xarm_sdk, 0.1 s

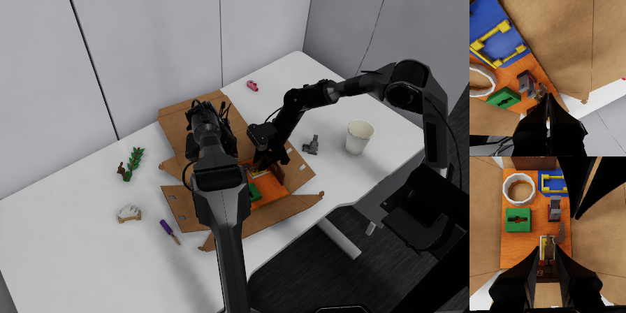R 358 -49 51, 8 46 -89, 98 -21 -2, 27. L 412 7 76, 0 -40 -92, 76 -60 26, 0. Camera -128 424 879, 51 -40 -76, -62 -79 0
right.set_servo_cartesian([358.3, -49.5, 50.6, -178.9, -27.7, 77.6])
right.set_gripper_position(227)
left.set_servo_cartesian([412.1, 6.6, 76.3, 164.3, 17.8, 46.8])
left.set_gripper_position(0)

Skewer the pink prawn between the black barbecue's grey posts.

right.set_servo_cartesian([358.7, -50.1, 55.9, -179.6, -28.1, 77.8])
right.set_gripper_position(233)
